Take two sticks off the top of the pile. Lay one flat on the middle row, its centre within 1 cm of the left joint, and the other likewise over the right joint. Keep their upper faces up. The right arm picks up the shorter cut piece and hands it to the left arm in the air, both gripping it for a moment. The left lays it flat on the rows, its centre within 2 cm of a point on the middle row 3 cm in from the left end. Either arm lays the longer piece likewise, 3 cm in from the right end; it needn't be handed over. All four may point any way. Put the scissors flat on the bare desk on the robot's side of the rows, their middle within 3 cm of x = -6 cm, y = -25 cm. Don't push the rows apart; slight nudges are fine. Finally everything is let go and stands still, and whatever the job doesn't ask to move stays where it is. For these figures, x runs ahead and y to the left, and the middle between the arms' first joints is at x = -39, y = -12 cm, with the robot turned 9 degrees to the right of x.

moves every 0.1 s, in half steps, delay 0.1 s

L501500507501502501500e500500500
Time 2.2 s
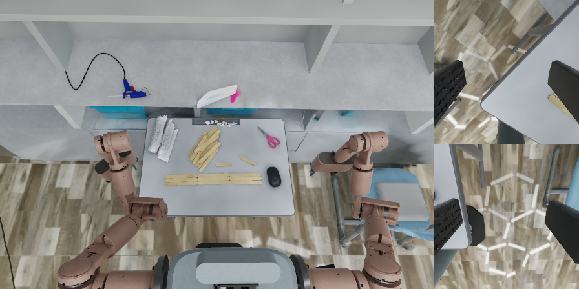C565 R621793353500600503600500499082e640761307 L411797352498600503575499566082e435764307

R506500500 L510498527506510503500e503496503
R506500500 L518498552510518504500e503494506
L530496578513526507500e503490508
L543494599517534508500e503488511
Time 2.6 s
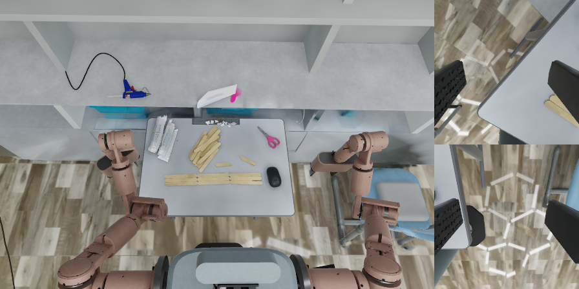C565 R621793353500600503600500499082e640761307 L414797361495599509581499559082e435763308

L558492614521540510500e504486513
L579492624524544510500e507486513
L601494629525548508500e509484514
L620496626525552508500e507482516
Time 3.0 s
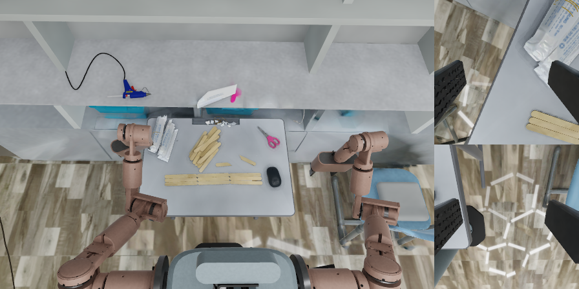C565 R621793353500600503600500499082e640761307 L425796383493597525593498535082e435761310

L639498616525554508500e507480516
L651504603524554507500e509478517
L661510587521552504500e511478517
L664516571521550501500e511476517
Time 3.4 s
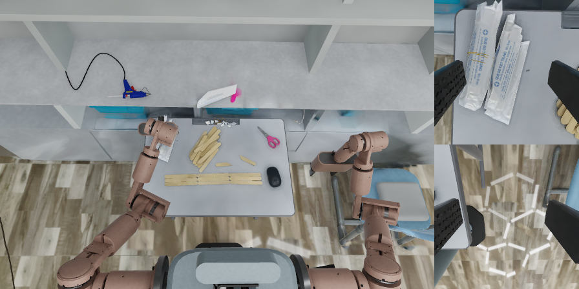C565 R621793353500600503600500499082e640761307 L457797409502590544600501494082e436756313

L660522555518548501500e511478514
L650530539517544500500e511478514
L639532525517540500500e511480511
L622536514514536500500e511480511
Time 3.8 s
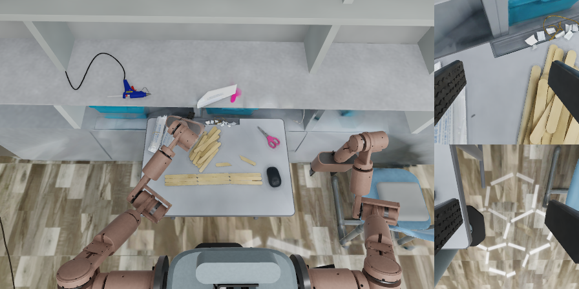C565 R621793353500600503600500499082e640761307 L487804418518583552593504463082e438752316

L605536508511532500500e511478511
L588532506511526500500e513480510
L571528506511522500500e513484507
L557524503508518500500e511486506
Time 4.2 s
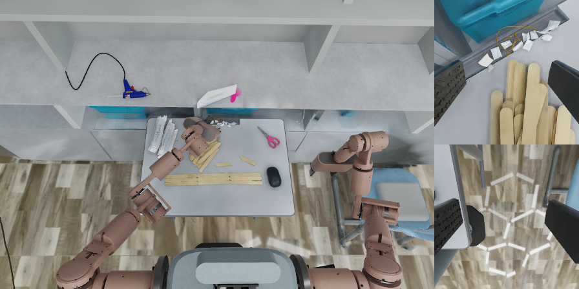C565 R621793353500600503600500499082e640761307 L505811420528579554584507446082e440749318

L541520501506514500500e508488506
L533512501504512499500e507490504
L520504500504506499500e504496501
L511498500e503498500
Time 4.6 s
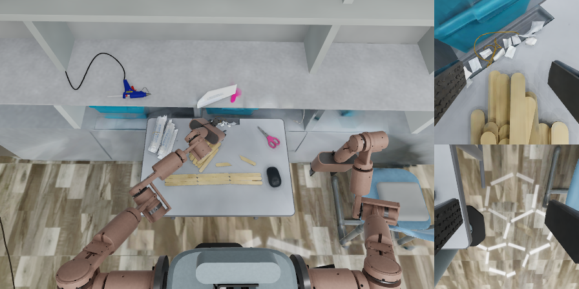C565 R621793353500600503600500499082e640761307 L511814420532577555580508441082e441747319

L507498499
L507498499
L507496499
L507496499
L504498499
L504498499
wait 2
L500512494493504504460
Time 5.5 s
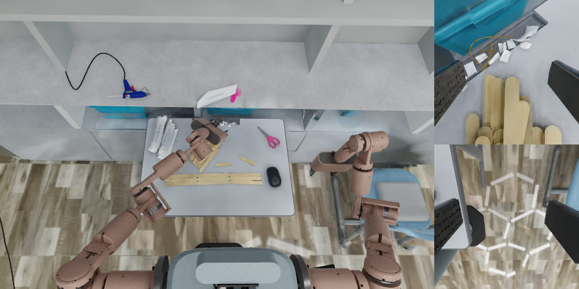C565 R621793353500600503600500499082e640761307 L512814420533577555580509440082e442746319

L501522487489506508460
L504512490490502507468
L504502496494500503481
L503498500500500500491
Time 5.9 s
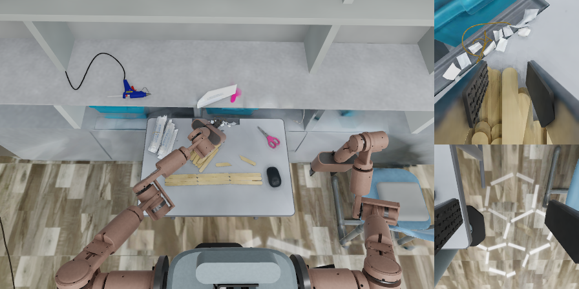C565 R621793353500600503600500499082e640761307 L511817418530581550578509438034e445742320

L501510499
L500520500
L499522499e503492503
L500510500500500500481
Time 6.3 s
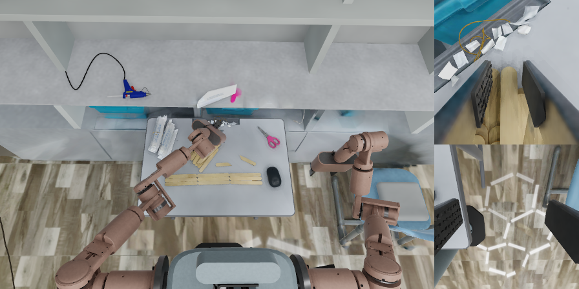C565 R621793353500600503600500499082e640761307 L512820418531581550578509438028e446742320

L499502501500500500481
L499500501500500500492
L500500500500500500494
L500500500500500500494
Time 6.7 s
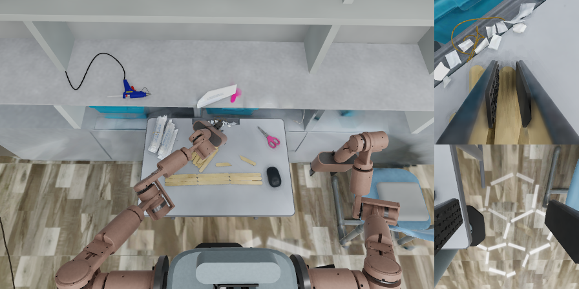C565 R621793353500600503600500499082e640761307 L513820418531581549578508437015e446741321

L500500500500500500494
L500460500500500500504
L500420500
L500442503
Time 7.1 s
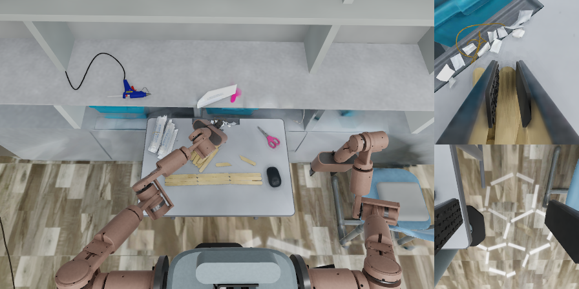C565 R621793353500600504600500499082e640761307 L513812418531581549577509437015e445741321

L497482503
hold
hold
hold
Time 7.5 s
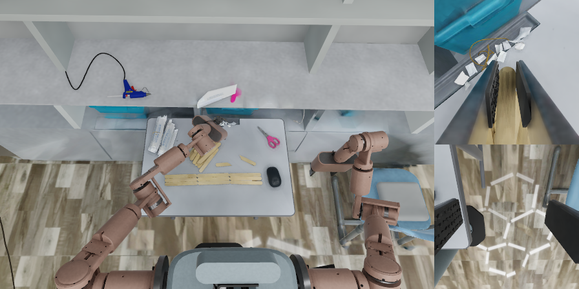C565 R621793353500600504600500499082e640761307 L513810418531581550577509437015e443740322

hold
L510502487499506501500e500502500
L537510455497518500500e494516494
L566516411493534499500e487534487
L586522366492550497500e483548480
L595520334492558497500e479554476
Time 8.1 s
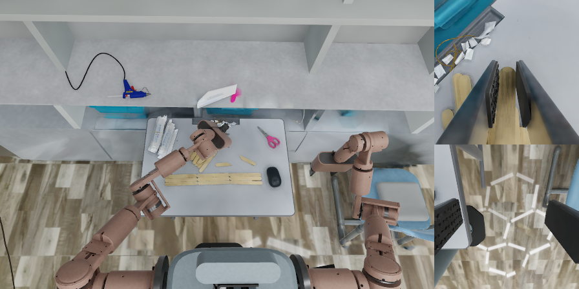C565 R621793353500600504600500499082e640761307 L523811405540582541564507424013e441744320

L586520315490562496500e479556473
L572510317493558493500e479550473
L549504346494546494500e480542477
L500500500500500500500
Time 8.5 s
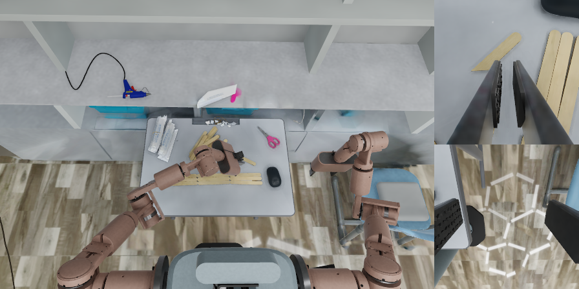C565 R621793353500600504600500499082e640761307 L541814366556582514524501403010e437754316

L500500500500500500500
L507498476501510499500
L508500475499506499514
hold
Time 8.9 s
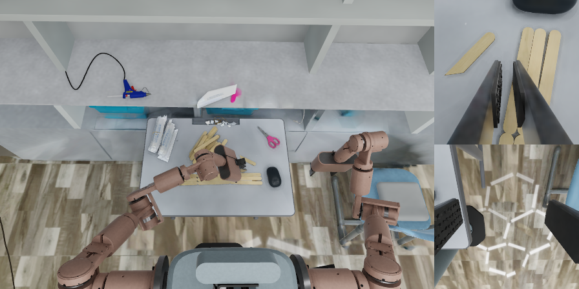C565 R621793353500600504600500499082e640761307 L541814365556582514523501403018e437756315

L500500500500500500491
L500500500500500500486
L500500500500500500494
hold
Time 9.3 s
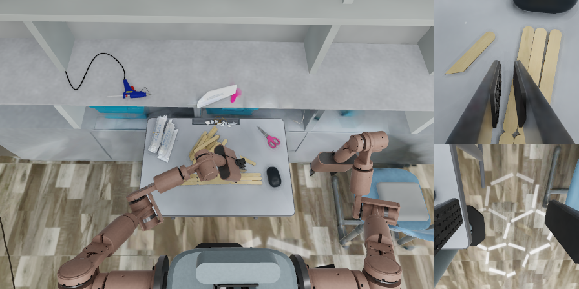C565 R621793353500600504600500499082e640761307 L541814365556582514523501403010e437756315

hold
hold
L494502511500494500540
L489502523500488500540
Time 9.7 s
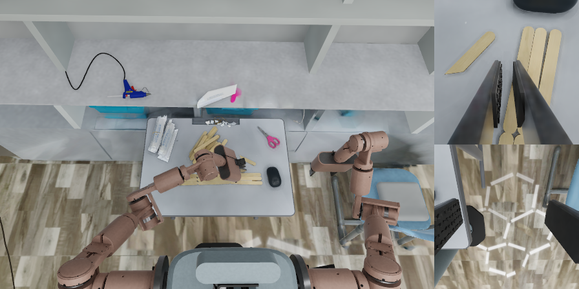C565 R621793353500600504600500499082e640761307 L540814366555582515525501403032e437756315

L486502525499486501517
L486502525499486501500e511512489
L489502525500488500500e511514486
L492502523500488500500
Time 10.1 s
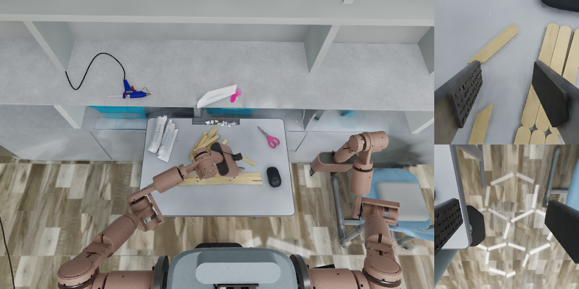C565 R621793353500600504600500499082e640761307 L536815373553582521534502406049e437757314

L489502523500486500500
L486502525500486500500
L486504525500486500500
L489504525500486500500
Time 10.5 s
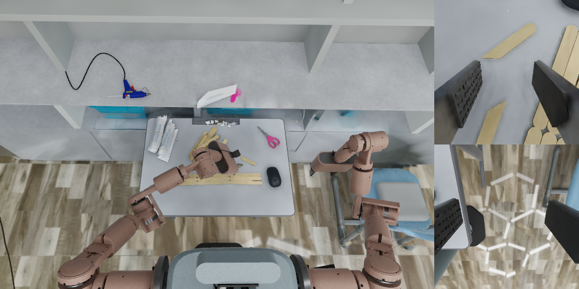C565 R621793353500600504600500499082e640761307 L533815377550583525544501410049e438758313

L489502525500488500500
L489502525500488500500
L487502527499486501500
L487502527499486501500
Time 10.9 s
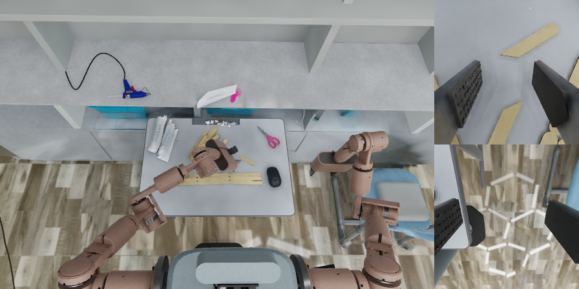C565 R621793353500600504600500499082e640761307 L531817382547583529553500415049e438757313

L489500525500488500500
L487500524500488500500
L487502524500486500500
L489502525500486500500
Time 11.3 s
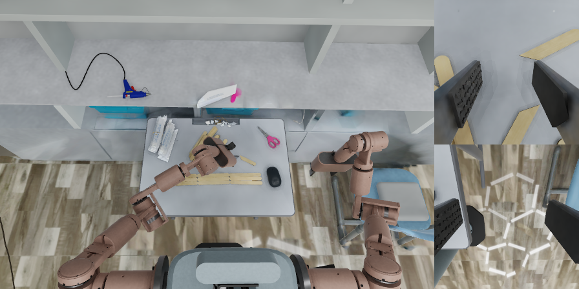C565 R621793353500600504600500499082e640761307 L528817388544583534561500421049e440757313

L487502527500486500500
L489500525500486500500
L489500525500488500500
L489500525500488500500
